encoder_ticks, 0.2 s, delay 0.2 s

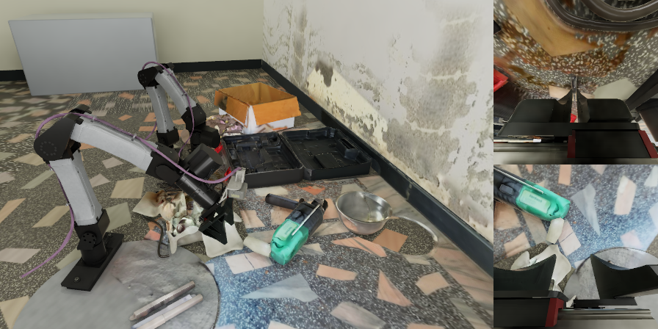R joints 11 84 54 -15 10 10, 380 -261 136, 72 -4 -69, -6 -100 -1, 75. L joints -26 78 33 -44 0 70, 169 267 14, 1 0 -100, -100 9 -1, 8. Camera 523 -958 729, -12 87 -48, 99 13 0
2169,2999,2663,1881,2157,2164,75,1758,2939,2422,1546,2045,2839,8

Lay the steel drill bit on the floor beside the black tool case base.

2254,3078,2667,1981,2294,2342,76,1746,2969,2439,1551,2043,2829,0
